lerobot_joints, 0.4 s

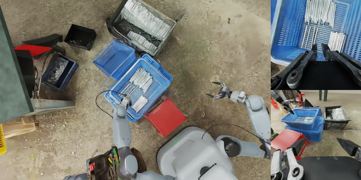R joints -134 51 108 122 52 -35 -51, 296 -447 520, 74 32 -60, 38 -93 -3, 101. L joints 133 70 -67 -67 -89 24 37, 625 83 373, 14 -37 -92, -92 -40 2, 15. Camera 573 59 1728, 6 -4 -100, -63 -78 0
{"right_j1.pos": -133.8, "right_j2.pos": 51.4, "right_j3.pos": 108.4, "right_j4.pos": 122.1, "right_j5.pos": 52.2, "right_j6.pos": -34.5, "right_j7.pos": -51.5, "right_grip.pos": 100, "left_j1.pos": 133.1, "left_j2.pos": 69.6, "left_j3.pos": -67.3, "left_j4.pos": -67.4, "left_j5.pos": -89.3, "left_j6.pos": 24.3, "left_j7.pos": 37.2, "left_grip.pos": 15}

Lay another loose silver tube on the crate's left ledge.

{"right_j1.pos": -133.8, "right_j2.pos": 51.4, "right_j3.pos": 108.4, "right_j4.pos": 122.1, "right_j5.pos": 52.2, "right_j6.pos": -34.5, "right_j7.pos": -51.5, "right_grip.pos": 100, "left_j1.pos": 146.6, "left_j2.pos": 80.8, "left_j3.pos": -67.4, "left_j4.pos": -47.5, "left_j5.pos": -77.2, "left_j6.pos": 14.3, "left_j7.pos": 46.2, "left_grip.pos": 15}
